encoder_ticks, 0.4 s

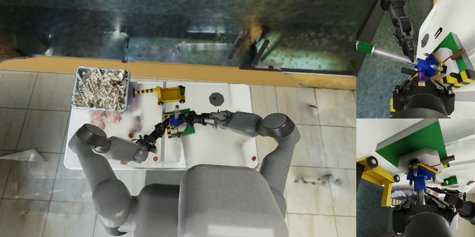R joints 13 64 -108 69 -101 -27 17, 492 57 138, 18 85 -50, -98 21 0, 22. L joints 1 -53 109 -83 -18 9 -56, 478 109 105, 79 -51 -34, -44 -10 -89, 19. Camera 70 47 1388, 32 0 -95, 5 -100 1
2192,2773,824,2833,897,1739,2244,22,2059,1444,3284,1106,1842,2152,1414,19

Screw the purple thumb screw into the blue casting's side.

2192,2773,824,2833,898,1740,2248,0,2196,1360,3260,1294,1903,2234,1203,0
